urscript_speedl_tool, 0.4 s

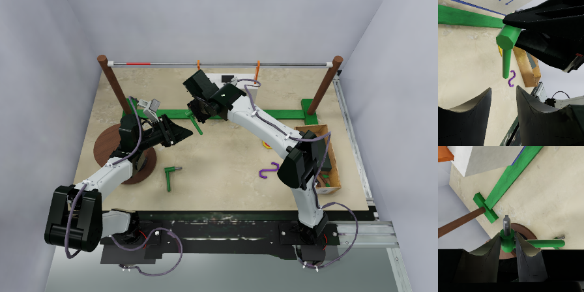R -79 744 543, -21 77 60, 52 61 -60, 19. L -104 779 473, 79 20 58, 48 -79 -38, 35. Camera 957, 1 88 48, 100 -1 0

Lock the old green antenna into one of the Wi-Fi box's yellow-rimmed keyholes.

speedl(in_tool([0.003, -0.002, 0.003, 0.00, 0.01, 0.01]), a=5) # right
rq_move(255) # right
speedl(in_tool([-0.002, 0.002, 0.044, 0.03, 0.00, 0.01]), a=5) # left
rq_move(152) # left
